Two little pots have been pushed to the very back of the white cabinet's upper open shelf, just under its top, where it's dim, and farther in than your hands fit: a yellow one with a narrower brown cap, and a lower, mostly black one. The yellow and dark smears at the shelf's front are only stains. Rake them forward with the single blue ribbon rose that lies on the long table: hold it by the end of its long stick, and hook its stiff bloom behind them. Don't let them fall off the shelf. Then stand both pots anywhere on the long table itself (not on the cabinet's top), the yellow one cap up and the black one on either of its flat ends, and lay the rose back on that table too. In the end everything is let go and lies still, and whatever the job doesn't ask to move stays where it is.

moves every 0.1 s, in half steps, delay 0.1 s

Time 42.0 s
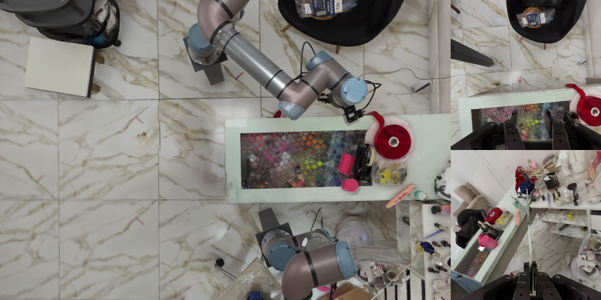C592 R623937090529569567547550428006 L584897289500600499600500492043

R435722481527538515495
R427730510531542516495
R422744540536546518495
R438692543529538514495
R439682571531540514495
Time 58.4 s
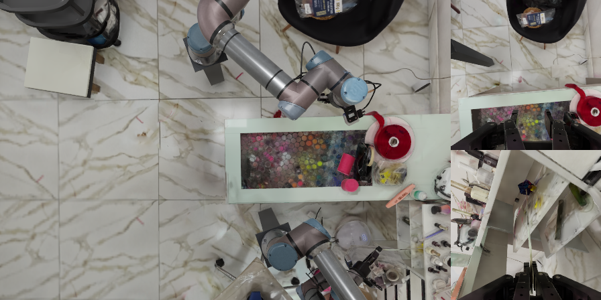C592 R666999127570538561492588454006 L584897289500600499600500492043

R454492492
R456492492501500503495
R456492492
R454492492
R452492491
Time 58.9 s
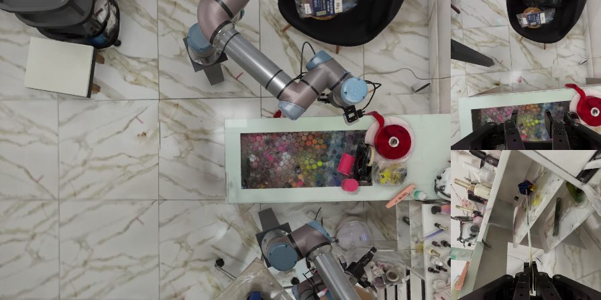C592 R659999126569538561491588454006 L584897289500600499600500492043

R456494492
R456494492
R456494494
R454494493
R456492492499500502495
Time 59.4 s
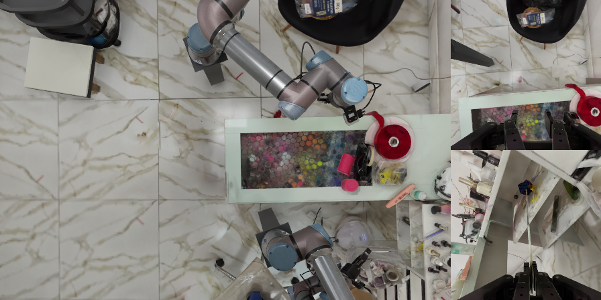C592 R652999125569539561491589454006 L584897289500600499600500492043

R458492493
R462494494
R464494495
R468494494
R470494495
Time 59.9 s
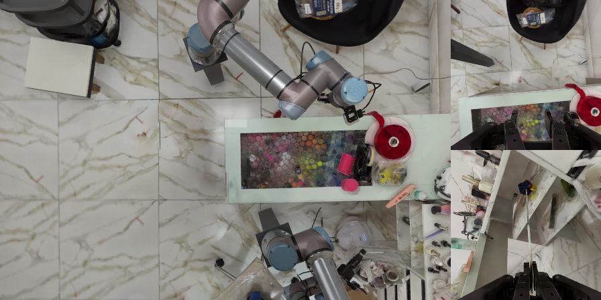C592 R646999124569539561490588454006 L584897289500600499600500492043

R474494496
R478496495
R480496496
R482496496
R484496497
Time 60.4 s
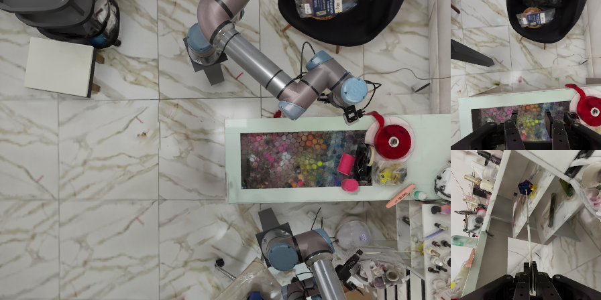C592 R643999123569539561490588454006 L584897289500600499600500492043

R484496497
R486496498
R486496498
R488498498
R488498498
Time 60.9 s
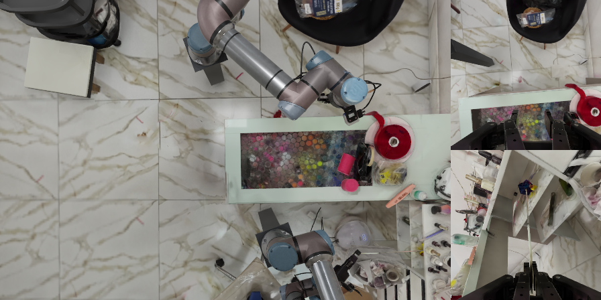C592 R640999123569539561490588454006 L584897289500600499600500492043

R490498497
R490498497499502502495
R490496497
R492496498
R492496498
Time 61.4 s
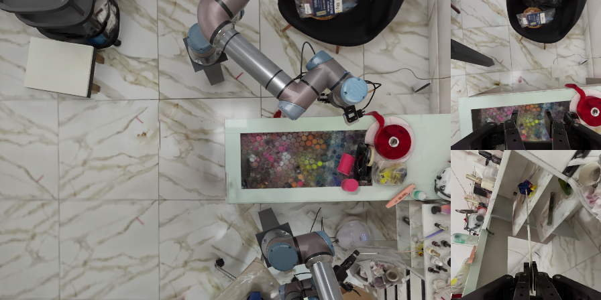C592 R639999123569540561489588454006 L584897289500600499600500492043

R492498498
R492498498
R490498497
R490498499
R492496498
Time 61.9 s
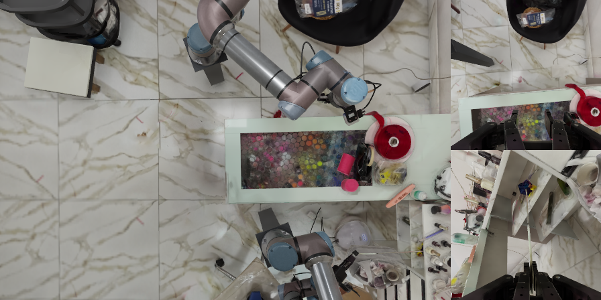C592 R638999122569540561489588454006 L584897289500600499600500492043

R494498498
R496498499
hold
hold
hold
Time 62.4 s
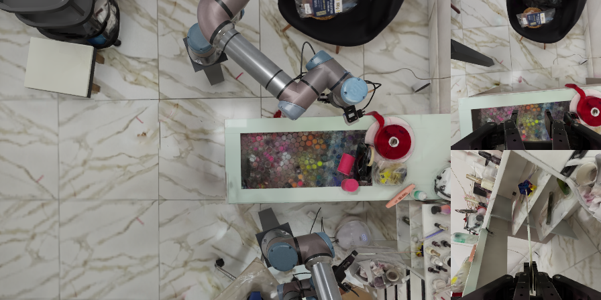C592 R637999122569540561489588454006 L584897289500600499600500492043

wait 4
R508490501501500498495
R516480501499500496495
R522472503500500494495
R528470505501498492495
R531472508501498492495
R536480512502498494495
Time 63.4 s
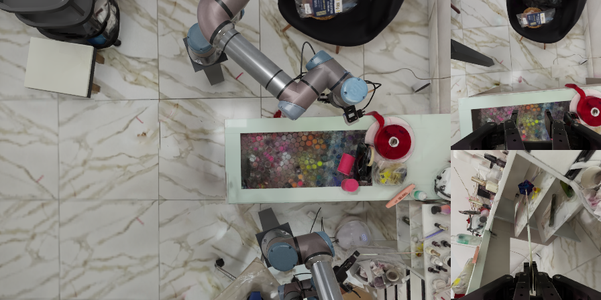C592 R639999122570539561491588454006 L584897289500600499600500492043

R539488517
R537494516
R538500519501500496495
R538504521
R541506522
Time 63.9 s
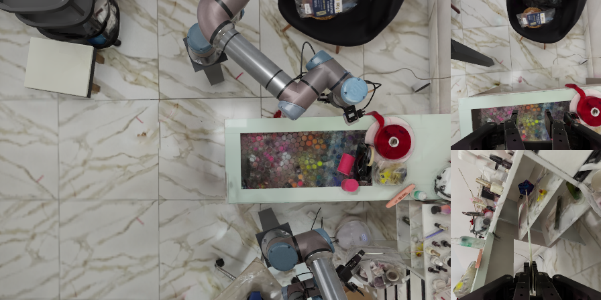C592 R644999124570537561493589455006 L584897289500600499600500492043

R543506524501498498495
R543506524503498499495
R539506523
R539506523
R539508523503498497495
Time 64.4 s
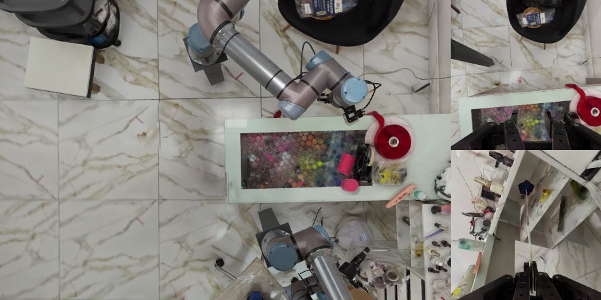C592 R650999128570535562494589455006 L584897289500600499600500492043

R541508524
R543508524
R545508525
R539506523
R541506524503498499495
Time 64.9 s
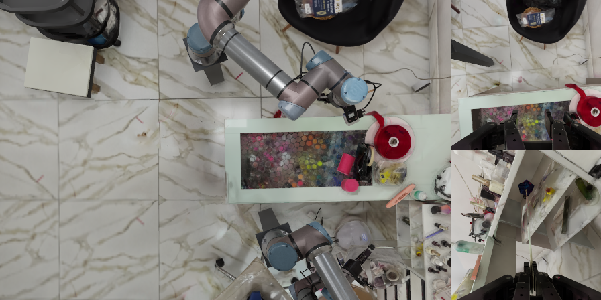C592 R656999131570534563496590456006 L584897289500600499600500492043

R541506524
R541508524
R543508524503498497495
R542508526
R539506523
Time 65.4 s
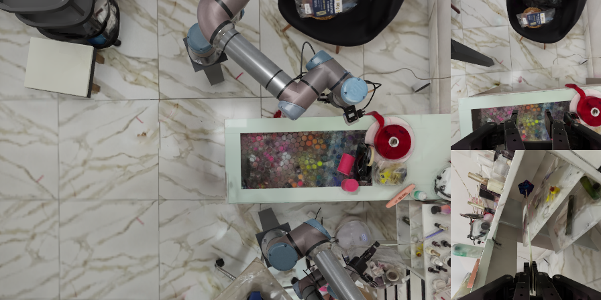C592 R663999134570533563497590457006 L584897289500600499600500492043

R538506525
R538506525501498498495
R540508526
R542508526503498497495
R544508527
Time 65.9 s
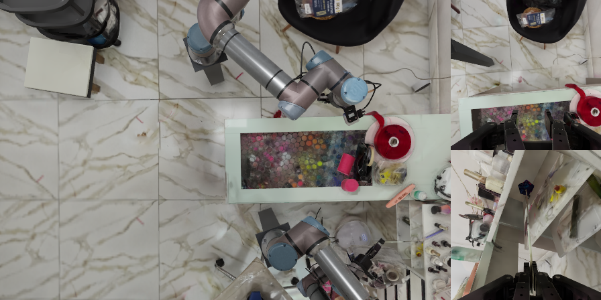C592 R669999137570532564498590457006 L584897289500600499600500492043

R539508523
R538506525
R538506525503498499495
R540508526
R542508526501498498495
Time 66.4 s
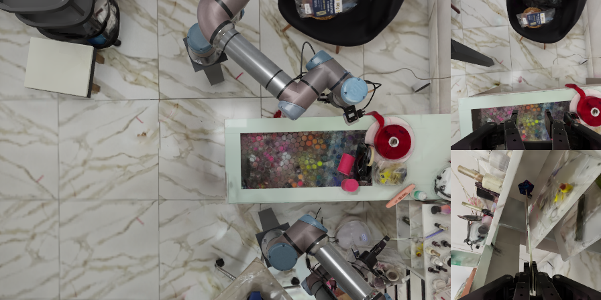C592 R675999141570530565499591458006 L584897289500600499600500492043

R542508526501498498495
R538508525
R538508525503498499495
R538508525
R540508526503498497495
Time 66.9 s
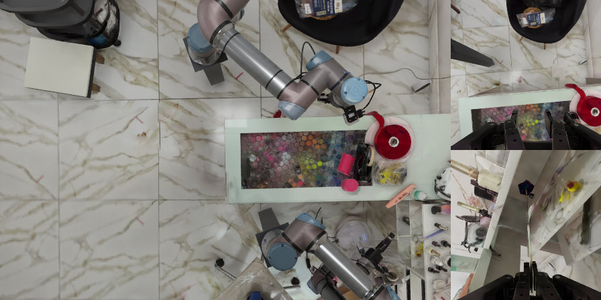C592 R681999144570529565500591458006 L584897289500600499600500492043

R542508526
R542508526
R538508525
R538508525503498499495
R538508525
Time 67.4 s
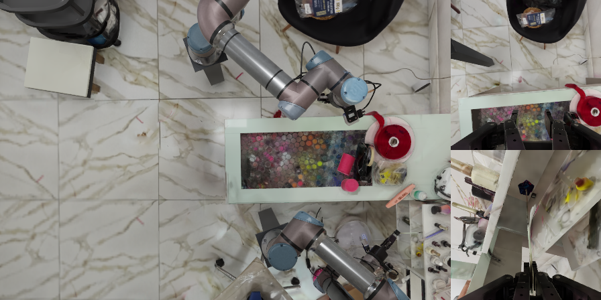C592 R687999147570528566502591459006 L584897289500600499600500492043

R540508526
R542510526503498499495
R542510526
R539508523
R538508525501498498495
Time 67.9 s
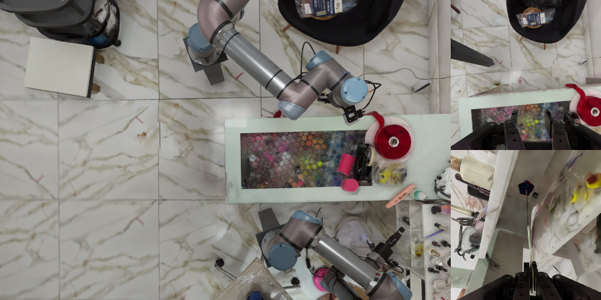C592 R693999151569527567503592460006 L584897289500600499600500492043

R538508525
R538508525501498496495
R538508525
R537508522
R533508521503498499495
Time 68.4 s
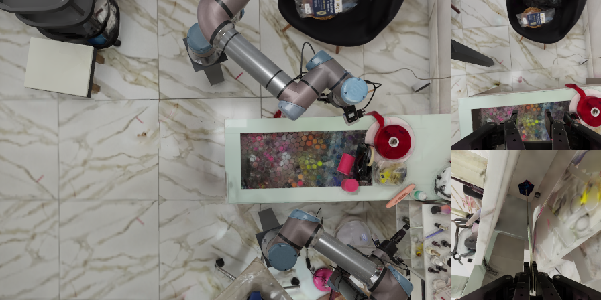C592 R699999154569526567504592461006 L584897289500600499600500492043

R527508519
R525508519
R524508516
R522508516
R520506515503498499495
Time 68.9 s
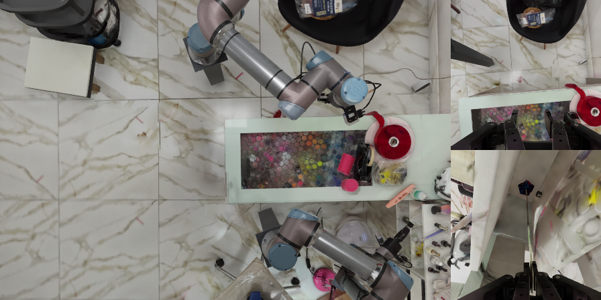C592 R703999156569525568505592461006 L584897289500600499600500492043

R518506514
R517506514
R515506511
R513504511
R511504510
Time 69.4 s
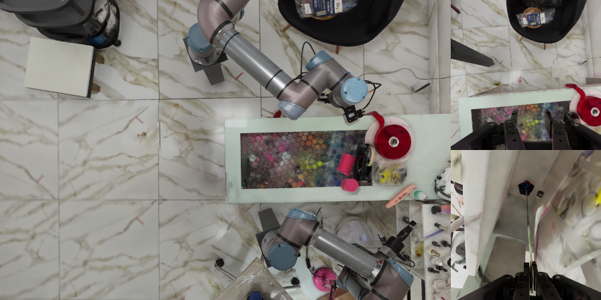C592 R706999158569524569506592462006 L584897289500600499600500492043

R510504509
R508506509
R508506509
R506506508
R506504506
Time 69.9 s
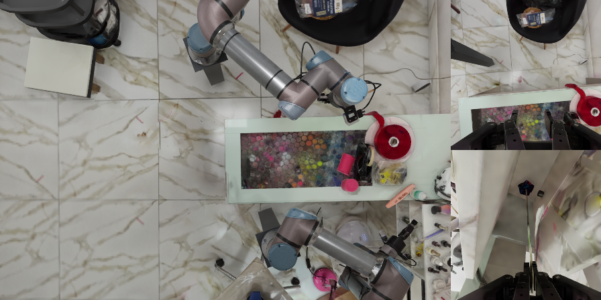C592 R708999159569524569506592462006 L584897289500600499600500492043

R506504506
R506504506
R506504506
R506504508
R506504508
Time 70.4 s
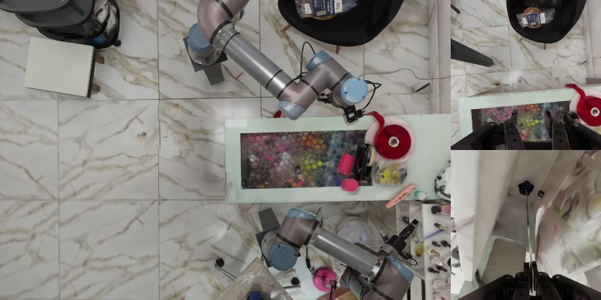C592 R709999159569524569506592462006 L584897289500600499600500492043

R506506508
R506506508
R506506506
R504504506
R503504505
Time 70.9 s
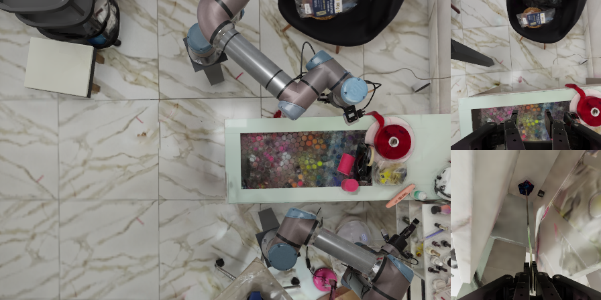C592 R710999160569524569506592462006 L584897289500600499600500492043

R501504504
R499504504
R499504504
R499502502
R499502502
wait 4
R495508496489500507495
R491516495479500514495
R479512493481500515495
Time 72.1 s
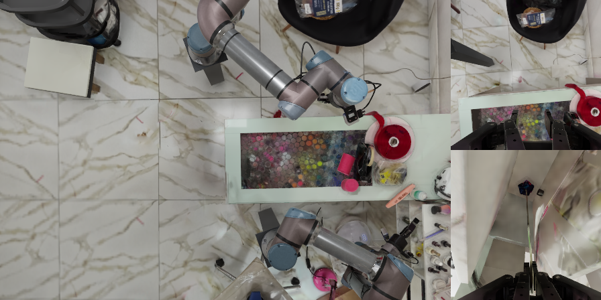C592 R710999160568526568504592461006 L584897289500600499600500492043

R471506491484500512495
R461502490489500509495
R467498491494500504495
R466496489
R464494488
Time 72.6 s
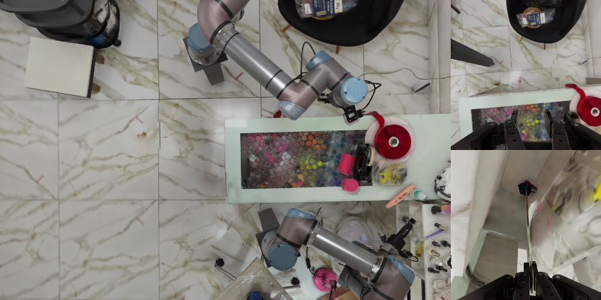C592 R706999160567534566500589455006 L584897289500600499600500492043

R460494487
R460492487499500502495
R458492488
R458492488
R456492488
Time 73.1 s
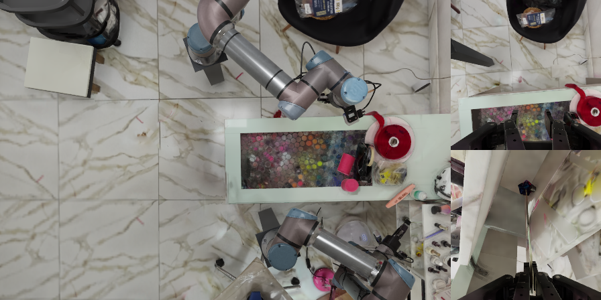C592 R700999158566535566499589454006 L584897289500600499600500492043

R459492489
R458492486
R458492486
R456492486499500502495
R458492488
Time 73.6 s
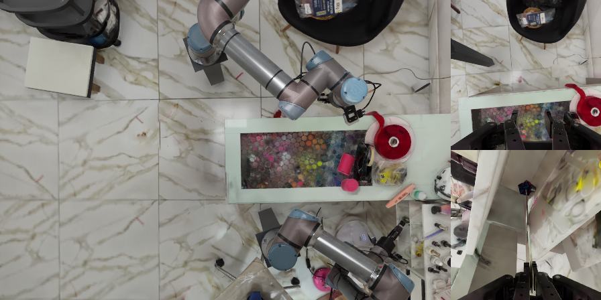C592 R694999157566535566498589454006 L584897289500600499600500492043

R458492488
R456492488
R456492488
R458492488
R458492488499500502495
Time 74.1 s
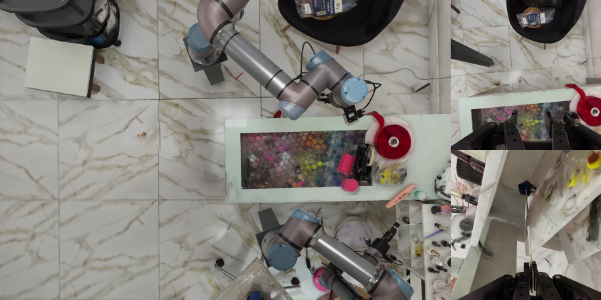C592 R687999155566536566498589454006 L584897289500600499600500492043

R458492488
R456492488
R459492489
R458492488
R458492488
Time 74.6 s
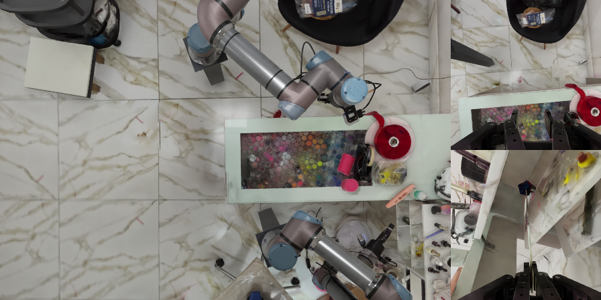C592 R680999153565537566497589454006 L584897289500600499600500492043

R456492488
R458492486499500502495
R458492486
R456492488
R456492488
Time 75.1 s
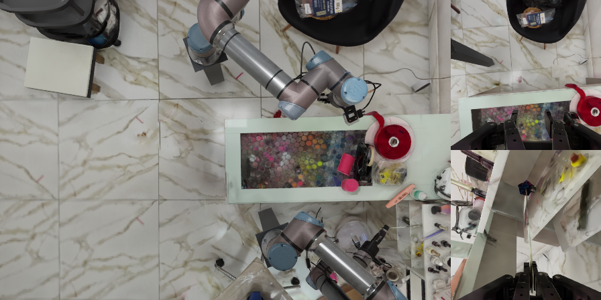C592 R674999152565537566496588454006 L584897289500600499600500492043

R458492488
R458492488
R458492488
R456492488499500502495
R458492488
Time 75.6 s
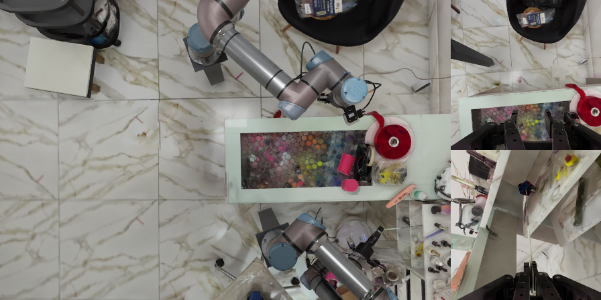C592 R667999150565538566496588453006 L584897289500600499600500492043

R458492488
R456494488
R454494487
R458494488
R458494488499500502495
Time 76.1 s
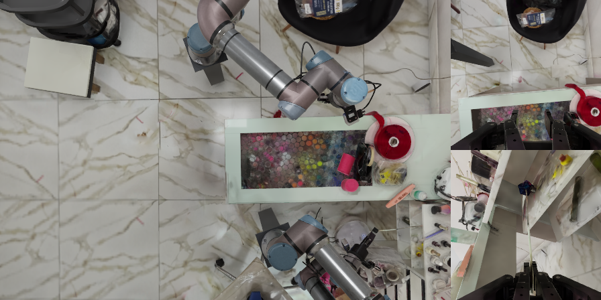C592 R661999149564539566495588453006 L584897289500600499600500492043

R457492490
R455492490
R457492490
R458494488
R456494488499502502495
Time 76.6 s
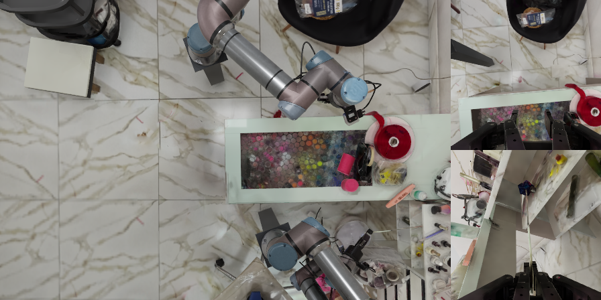C592 R654999147564539566494588453006 L584897289500600499600500492043

R456494488
R458494488
R459494491
R463494490
R465494491
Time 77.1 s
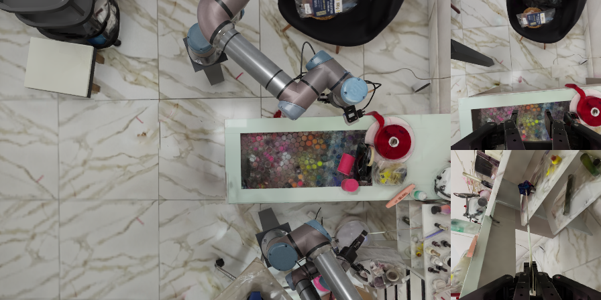C592 R648999146564540566493588453006 L584897289500600499600500492043

R469494492
R473494493
R475494494501500503495
R478496495
R481496494
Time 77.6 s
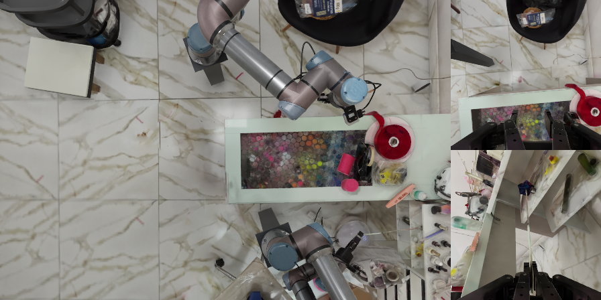C592 R643999145564540566493588453006 L584897289500600499600500492043

R483496494
R485496495
R485496495
R487498496
R487498496
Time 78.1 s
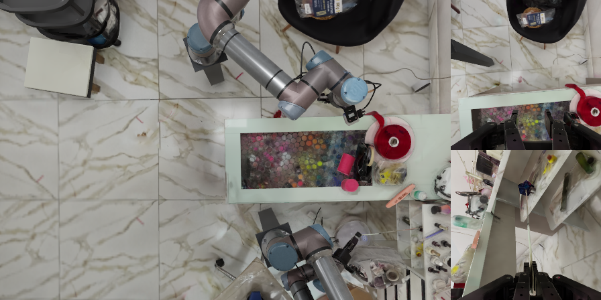C592 R641999144564540566492588454006 L584897289500600499600500492043

R489498496
R489498496
R490498497
R490496497
R492496498
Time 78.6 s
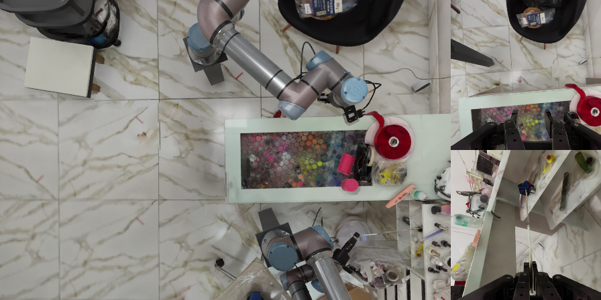C592 R639999144564540566492588454006 L584897289500600499600500492043

R492496498
R492498498
R492498498
R490498497
R490498497
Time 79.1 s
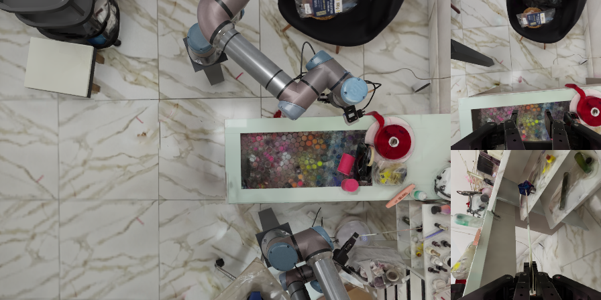C592 R638999143564540566492588454006 L584897289500600499600500492043

R490498497
R492498498
R494498498
hold
hold
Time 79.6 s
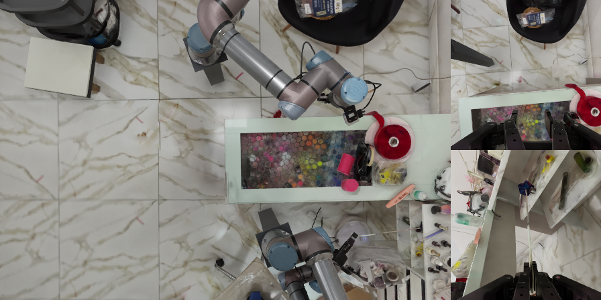C592 R637999143564540566492588454006 L584897289500600499600500492043

hold
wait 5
R504488499
R506476500497500501495
R508466501
R510458501
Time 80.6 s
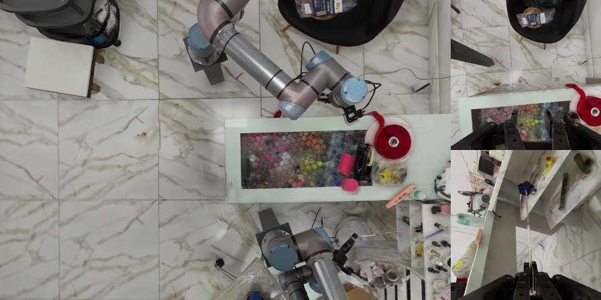C592 R637999143564541566492588453006 L584897289500600499600500492043

R510458501
R506458500498498499495
R501458496496498501495
R492462491496496501495
R484466484494494500495
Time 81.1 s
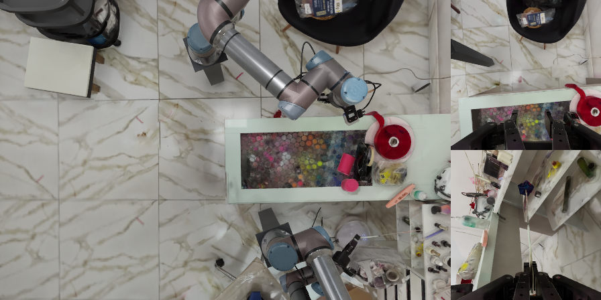C592 R638999143563542565492587452006 L584897289500600499600500492043

R475474479494494500495
R468480475494494500495
R462486473494494500495
R461488473494494500495
R461490473494492500495
